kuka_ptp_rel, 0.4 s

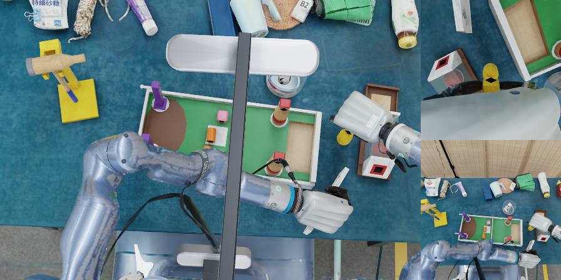R joints 51 -58 -14 -75 -111 59 8, 405 -289 118, -2 0 -100, 53 85 -1, 23, tips -6 97 114, -22 114 143, -25 79 89, -39 79 74, -58 82 68. L joints -95 -107 -17 -71 113 26 35, 245 -241 98, 36 -22 -91, -50 -87 1, 9, tips 1 100 114, 23 109 140, 24 77 86, 39 75 74, 56 75 66. Camera 32 7 1244, 28 2 -96, 6 -100 0

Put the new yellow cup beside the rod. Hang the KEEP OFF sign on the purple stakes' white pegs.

R: PTP_REL {A1 0.03, A2 8.60, A3 -6.11, A4 2.23, A5 -12.79, A6 13.47, A7 8.50}
R: GRIP(0.0)
L: PTP_REL {A1 11.47, A2 19.87, A3 -2.72, A4 -23.42, A5 -2.00, A6 -1.42, A7 4.99}
L: GRIP(0.0)
